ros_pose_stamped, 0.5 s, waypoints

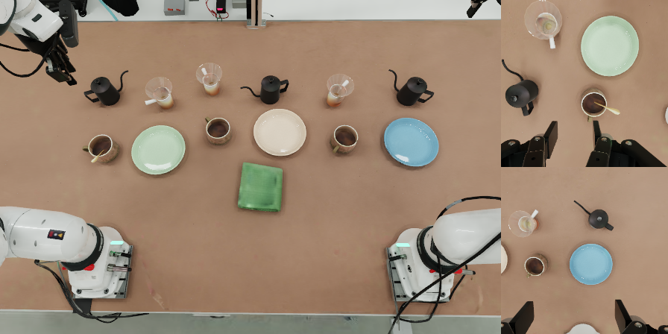R 492 -536 498, -7 1 -100, 0 -100 -1, 89. L 426 520 363, -6 0 -100, -96 -29 5, 44. Camera -92 12 1041, 35 1 -94, 1 -100 -1
right_pose: {position: {x: 0.4920, y: -0.5364, z: 0.4982}, orientation: {x: -0.999, y: -0.003, z: 0.036, w: 0.004}}
right_gripper: {position: 0.0890}
left_pose: {position: {x: 0.4258, y: 0.5195, z: 0.3629}, orientation: {x: 0.802, y: -0.596, z: -0.024, w: 0.015}}
left_gripper: {position: 0.0439}

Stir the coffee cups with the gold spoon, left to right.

left_pose: {position: {x: 0.3582, y: 0.5480, z: 0.2584}, orientation: {x: 0.407, y: -0.913, z: -0.008, w: 0.014}}
left_gripper: {position: 0.0443}
